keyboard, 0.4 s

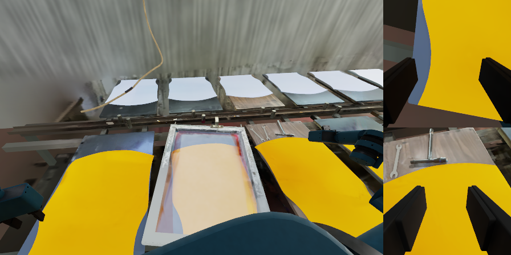R 601 551 586, 11 69 71, 99 0 -16, 38. L -542 592 228, 0 100 0, 93 0 36, 58. Base. Head -20 40. Camera 698, 0 64 77, 100 0 0

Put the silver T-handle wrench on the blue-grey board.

R> x1 B 18 6 0.6
